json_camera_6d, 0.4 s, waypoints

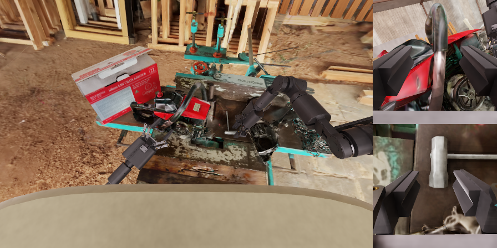R 254 37 911, -24 54 81, 4 -83 56, 41. L -89 8 752, 66 -72 22, 73 68 5, 56. Base. Head 0 56. Camera 805, 0 -56 -83
{"right": {"position": [0.254, 0.037, 0.911], "rotation": [-0.971, -0.165, -0.172, 0.041, -0.827, 0.561], "gripper": 0.041}, "left": {"position": [-0.089, 0.008, 0.752], "rotation": [0.188, -0.125, -0.974, 0.730, 0.681, 0.054], "gripper": 0.056}, "base": [0.000, 0.000, 0.000], "head": [0.000, 0.976]}

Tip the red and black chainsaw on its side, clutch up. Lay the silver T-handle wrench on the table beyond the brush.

{"right": {"position": [0.250, 0.043, 0.921], "rotation": [-0.971, -0.163, -0.174, 0.039, -0.829, 0.558], "gripper": 0.042}, "left": {"position": [-0.060, -0.025, 0.761], "rotation": [0.178, -0.128, -0.976, 0.738, 0.674, 0.046], "gripper": 0.055}, "base": [0.000, 0.000, -0.001], "head": [0.000, 0.974]}
